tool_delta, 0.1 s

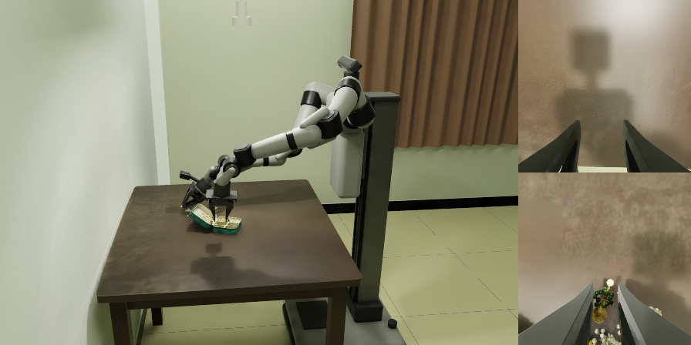R -305 788 1772, -71 68 -20, -21 6 98, 20. L -132 697 1455, -7 100 3, 100 7 7, 34. Camera 831, 0 34 94, 100 0 0

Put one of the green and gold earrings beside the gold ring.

R477500467510498491488 L500500500500500500501
